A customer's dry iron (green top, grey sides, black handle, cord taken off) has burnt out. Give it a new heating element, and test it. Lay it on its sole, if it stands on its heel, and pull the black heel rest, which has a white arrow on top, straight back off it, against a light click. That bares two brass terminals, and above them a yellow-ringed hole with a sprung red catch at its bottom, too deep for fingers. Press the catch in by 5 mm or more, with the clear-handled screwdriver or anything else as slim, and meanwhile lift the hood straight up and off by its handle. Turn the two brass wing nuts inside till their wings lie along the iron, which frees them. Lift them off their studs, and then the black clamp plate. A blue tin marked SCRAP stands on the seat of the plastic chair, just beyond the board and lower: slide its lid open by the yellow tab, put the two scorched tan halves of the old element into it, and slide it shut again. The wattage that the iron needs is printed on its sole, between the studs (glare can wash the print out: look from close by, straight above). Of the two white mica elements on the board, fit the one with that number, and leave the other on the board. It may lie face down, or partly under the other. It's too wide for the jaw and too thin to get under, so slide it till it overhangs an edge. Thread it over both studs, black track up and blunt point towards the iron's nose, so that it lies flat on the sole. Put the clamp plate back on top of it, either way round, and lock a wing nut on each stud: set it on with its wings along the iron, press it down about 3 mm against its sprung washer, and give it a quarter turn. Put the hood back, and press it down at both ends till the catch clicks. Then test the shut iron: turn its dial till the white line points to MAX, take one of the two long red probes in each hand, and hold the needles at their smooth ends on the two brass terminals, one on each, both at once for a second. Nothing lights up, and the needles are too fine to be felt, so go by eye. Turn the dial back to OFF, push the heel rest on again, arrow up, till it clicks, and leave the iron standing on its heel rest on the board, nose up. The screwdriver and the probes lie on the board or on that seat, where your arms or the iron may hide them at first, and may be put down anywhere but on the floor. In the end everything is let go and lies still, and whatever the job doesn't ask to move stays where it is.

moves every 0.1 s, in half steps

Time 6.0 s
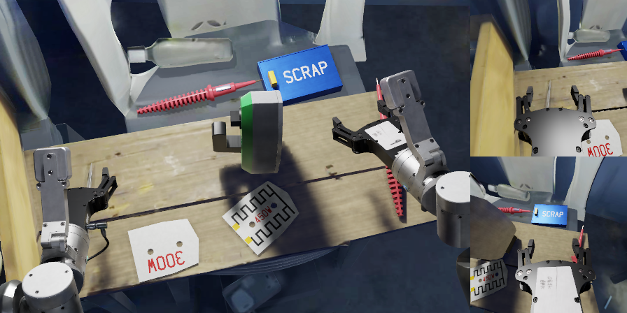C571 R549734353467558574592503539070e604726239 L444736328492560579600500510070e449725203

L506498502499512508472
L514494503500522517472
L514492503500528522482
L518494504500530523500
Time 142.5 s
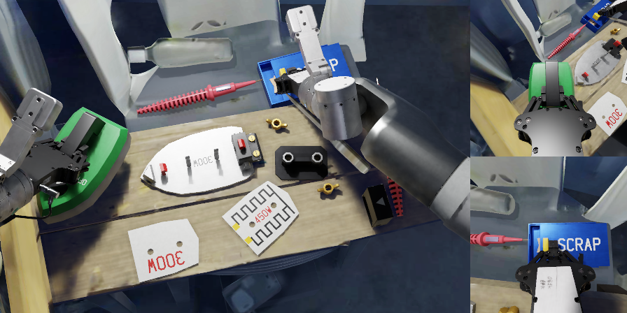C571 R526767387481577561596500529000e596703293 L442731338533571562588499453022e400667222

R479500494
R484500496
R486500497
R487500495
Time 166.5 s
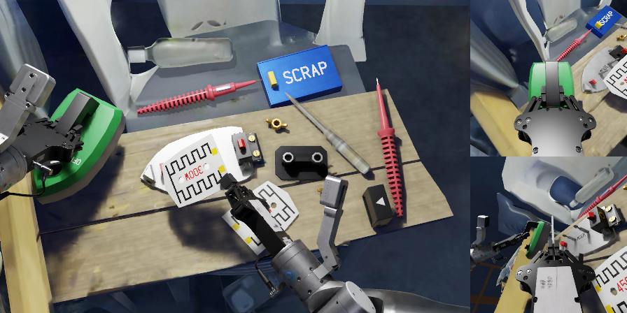C571 R498737328439507579539589522003e613718260 L440730345533571562589499453022e401668228

R508504529477510528498e488516470
R510506530475510527498
R510506530475510527498
R510504530477510528498
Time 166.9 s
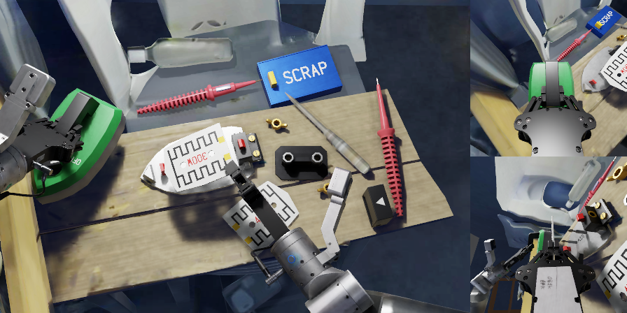C571 R500738334443510582522598502003e611721255 L440730345533571562589499453022e401668228

R508510529477510528498
R507512526477510526498
R504508517485506516498
R503508510495502507498
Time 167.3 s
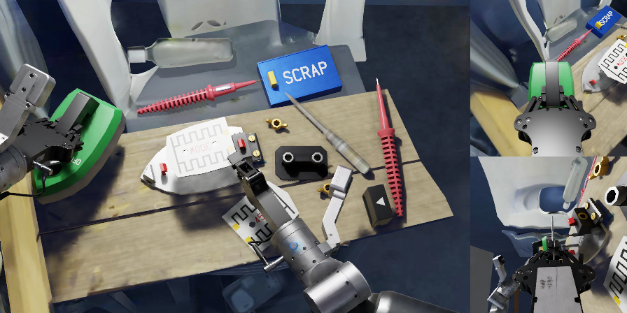C571 R501741338445513583507599489003e609723252 L440730345533571562589499453022e401668228

R502512505499502504498
R501516503
R499514502497502503498
R500514504
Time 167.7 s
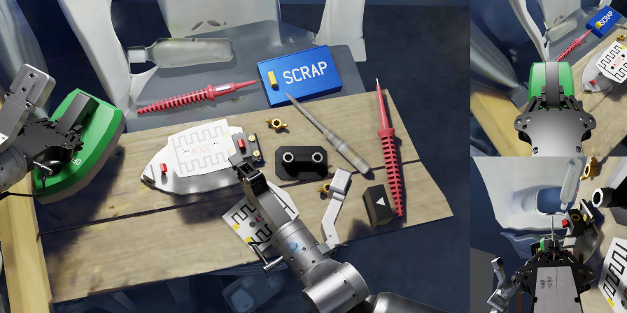C571 R501744338446514583505599487003e608723251 L440730345533571562589499453022e401668228

R500512504499500504498
R501508503
hold
Re495504492
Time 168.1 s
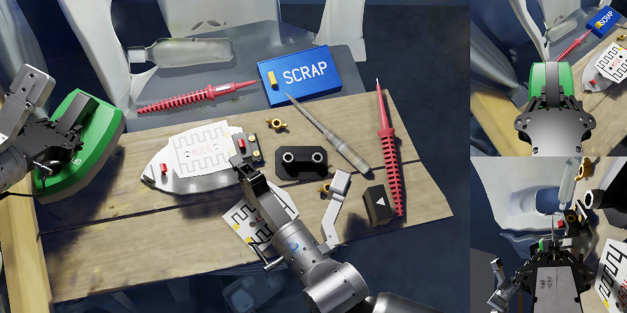C571 R501746338446513583504599487003e607723250 L440730345533571562589499453022e401668228

Re495504492
hold
hold
hold
R498506499499502497498
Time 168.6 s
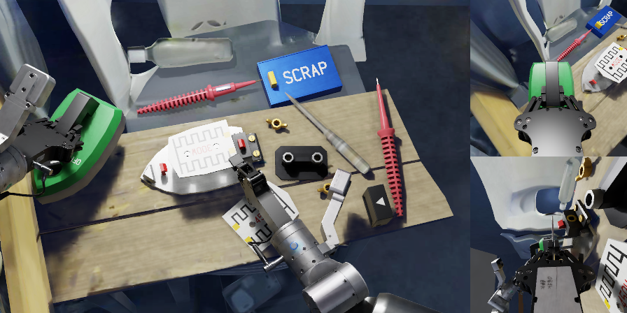C571 R501746338446514583504599486003e607724250 L440730345533571562589499453022e401668228

R497514497
R497518497496502499498
R497520497494500498498
R498512499
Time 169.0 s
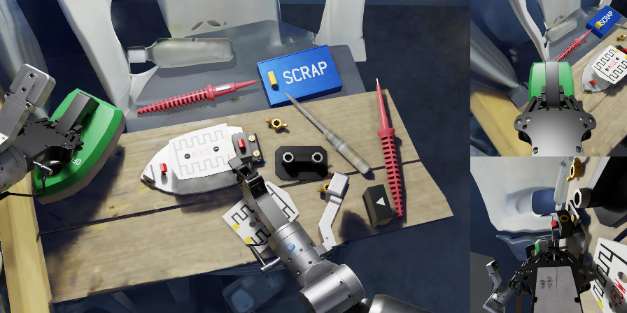C571 R501749338447516583505599484003e605724249 L440730345533571562589499453022e401668228

R498512499490500498498
R498514499482500496498
R499504502486500497498
R499502504484500496498
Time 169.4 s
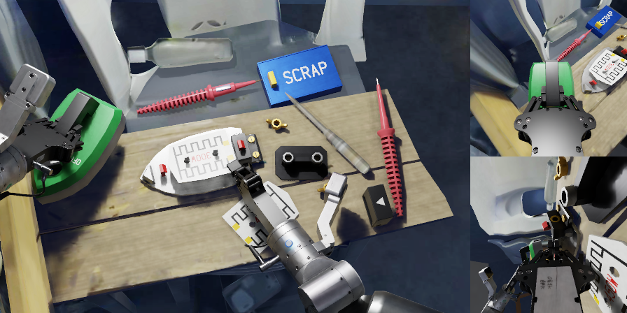C571 R500752338448527581508596473003e605724251 L440730345533571562589499453022e401668228

R500508504477500493498
R500500504486500497498
R500496504
hold
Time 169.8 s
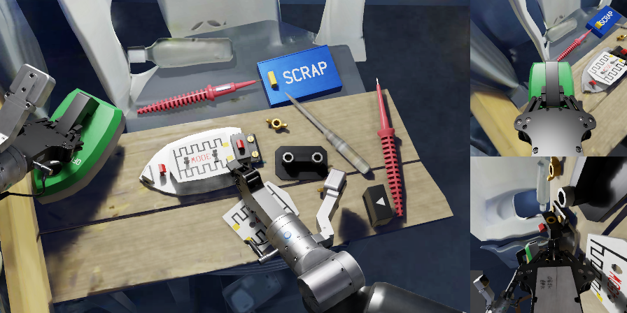C571 R500753338448535578510593465003e605724253 L440730345533571562589499453022e401668228

hold
R502498501500500500514
R502498501500500500514
R502498501500500500511
hold
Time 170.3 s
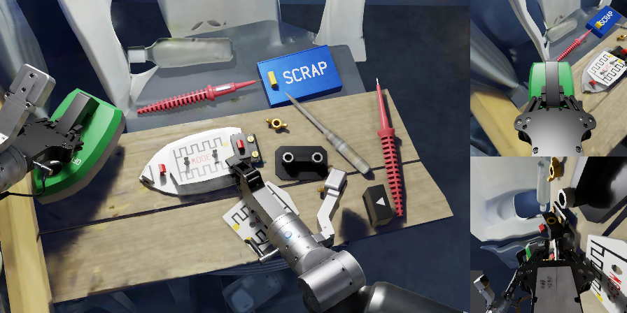C571 R500753338448535578510593465015e606724252 L440730345533571562589499453022e401668228

hold
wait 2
R511492483
R523486466
R526488465505490493500
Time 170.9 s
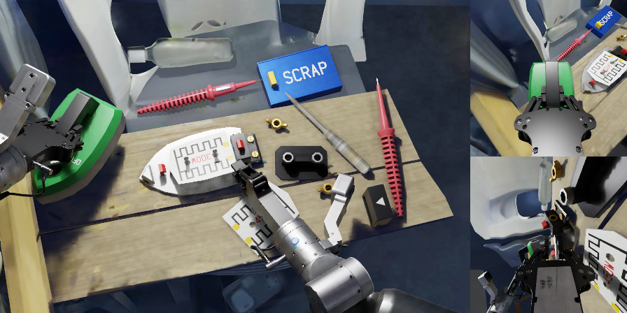C571 R503751335447534578511593466015e610722252 L440730345533571562589499453022e401668228

R523490472508478486500
R521494489510472480500
R518492498512470479500
R518492504514470480500
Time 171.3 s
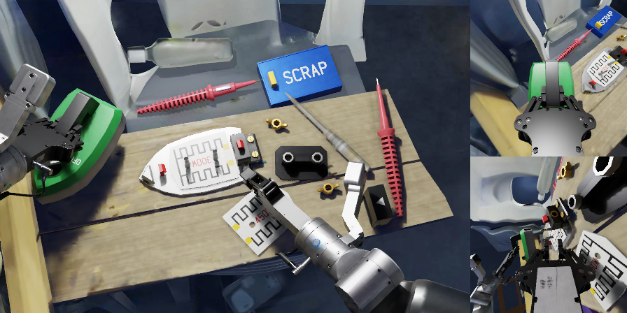C571 R507749332437537569529593476015e620715255 L440730345533571562589499453022e401668228

R517494506514470480500
R516496508512472479500e532466523
R516496508512472479500e528468521
R515492510513470482500
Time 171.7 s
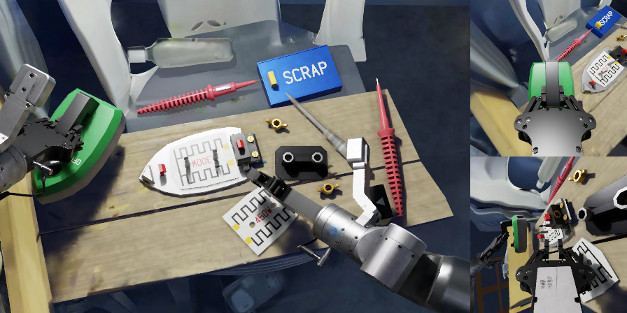C571 R509749332429541557545589492015e626708261 L440730345533571562589499453022e401668228

R517494511513470482500
R518494513514472480500
R518496513514472480500
R517496513512472479500
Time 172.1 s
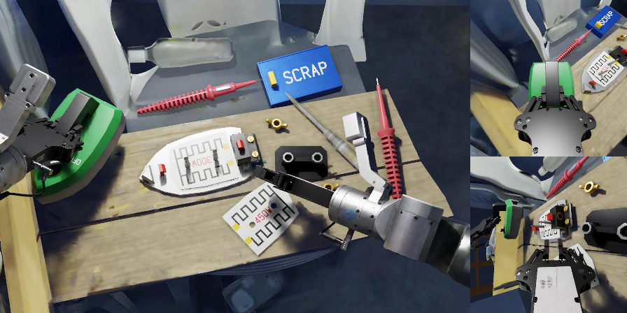C571 R512748333424547545557581511015e631701266 L440730345533571562589499453022e401668228

R518496513512472479500
R517494513514470480500
R517496513514472480500
R517496513512472481500
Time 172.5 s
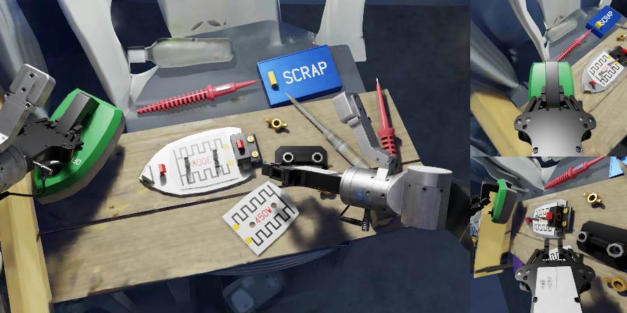C571 R515747334423555532563571532015e632696271 L440730345533571562589499453022e401668228

R517494511512472481500
R518494513514472480500
R517494513513470482500
R517494513512472481500
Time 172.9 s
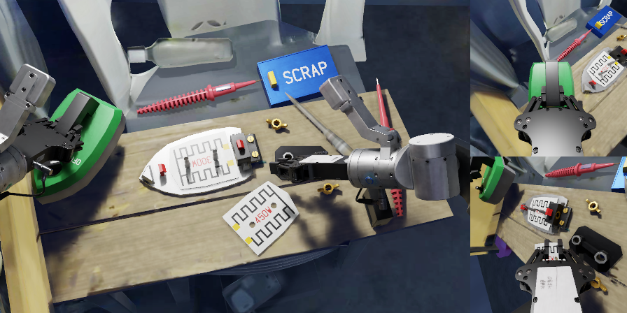C571 R519746336426563521564558551015e631692276 L440730345533571562589499453022e401668228

R517494513512472479500
R513492511512470481500
R511492511512470481500e484492526
R513492511513472482500e484490526
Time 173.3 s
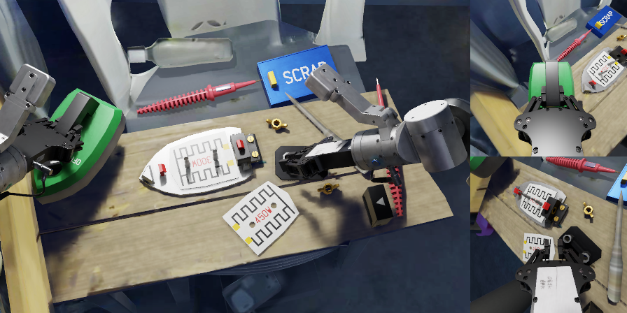C571 R522746337432573511558543569015e629689282 L440730345533571562589499453022e401668228

R511490511513472483500
R514492509512472481500
R512494509512470481500
R512492509512470481500
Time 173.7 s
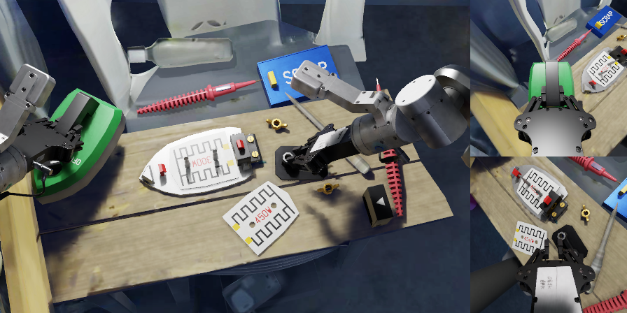C571 R525745338441581504546529584015e626684287 L440730345533571562589499453022e401668228

R514494508512470481500
R514492508512470481500e486448537
R514494508512472479500e484444537
R515492512514470480500
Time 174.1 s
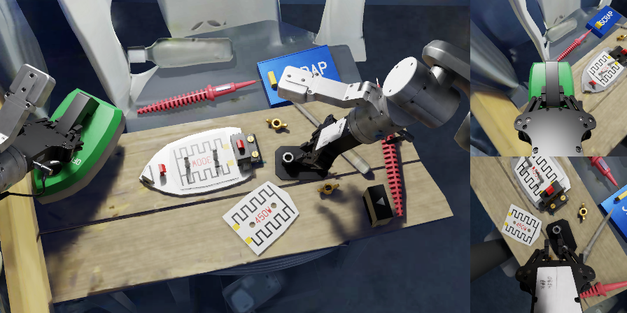C571 R529744339453588500530517594015e623675294 L440730345533571562589499453022e401668228

R514494509512470481500
R514496509512470479500
R512496507512470479500
R511500506512470481500
